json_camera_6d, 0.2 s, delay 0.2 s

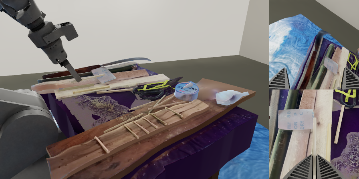R -223 -45 847, 35 66 67, 50 47 -73, 6. L -401 -278 872, 65 42 64, 73 -11 -67, 119. Camera 348, 0 -92 -40
{"right": {"position": [-0.223, -0.045, 0.847], "rotation": [0.796, -0.584, 0.161, 0.496, 0.474, -0.728], "gripper": 0.006}, "left": {"position": [-0.401, -0.278, 0.872], "rotation": [0.215, -0.900, 0.379, 0.732, -0.108, -0.672], "gripper": 0.119}}

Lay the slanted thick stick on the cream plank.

{"right": {"position": [-0.263, -0.029, 0.816], "rotation": [0.848, -0.513, 0.133, 0.404, 0.465, -0.788], "gripper": 0.002}, "left": {"position": [-0.401, -0.278, 0.872], "rotation": [0.215, -0.900, 0.379, 0.732, -0.108, -0.672], "gripper": 0.119}}
